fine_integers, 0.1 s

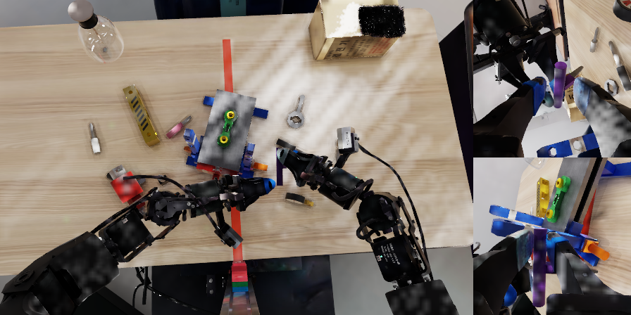R 297 -98 140, 60 73 -33, 15 -51 -85, 12. L 239 -69 132, 19 -96 -20, 20 24 -95, 26. Camera 154 1 750, 22 -2 -98, -5 -100 1
29667,-9759,13980,-19693,2329,-7691,1150,23927,-6939,13180,486,22429,-17797,2648

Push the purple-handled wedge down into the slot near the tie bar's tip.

29678,-9763,13993,-19687,2333,-7696,0,24119,-7700,13012,510,22458,-17795,2626
